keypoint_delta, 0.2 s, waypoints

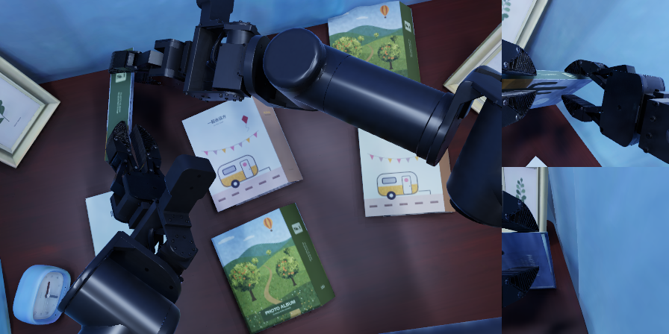R -198 823 314, -74 65 20, 66 75 -3, 41. L -187 798 201, -32 45 83, 78 62 -3, 18. Camera 950, 0 98 18, 100 0 0

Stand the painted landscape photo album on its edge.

R500503499511512499491488500 L500500500486489501514511500
